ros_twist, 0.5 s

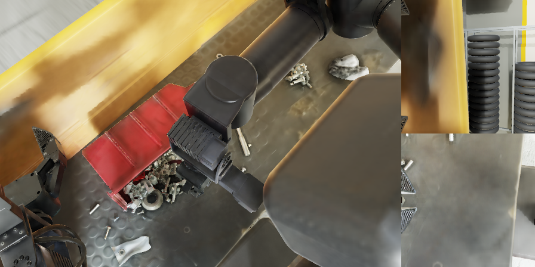R 261 -5 47, 0 -1 -100, -17 99 -1, 16. L 485 225 270, 95 -16 -28, -16 -99 2, 103. Camera 117 129 789, 29 -27 -92, -67 -74 0

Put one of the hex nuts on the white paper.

right_twist: {linear: {x: -0.001, y: 0.069, z: -0.002}, angular: {x: 0.07, y: 0.00, z: -0.15}}
right_gripper: {position: 0.009}
left_twist: {linear: {x: 0.000, y: 0.000, z: 0.000}, angular: {x: 0.00, y: 0.00, z: 0.00}}
left_gripper: {position: 0.103}
